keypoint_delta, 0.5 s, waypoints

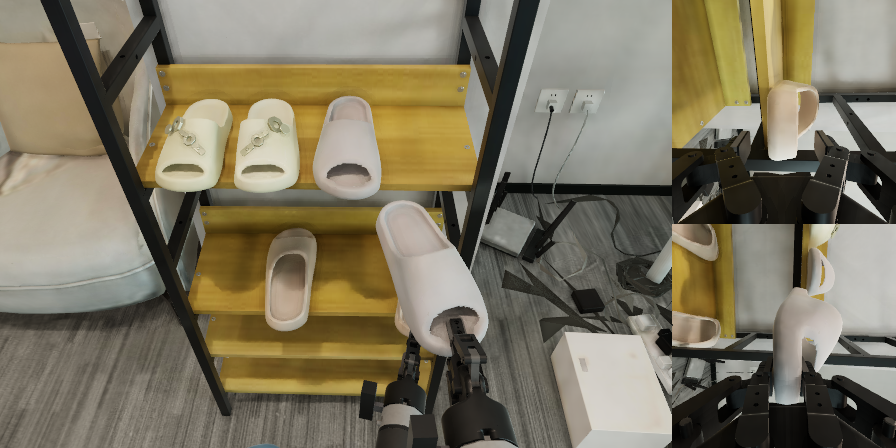R 148 578 346, -2 11 99, -2 -99 11, 21. L 144 901 526, 23 9 97, 2 -100 9, 61. Camera 1401, -1 72 69, 100 1 0

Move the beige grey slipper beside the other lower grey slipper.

R500500500500479502501521498 L511505541497496502497505501
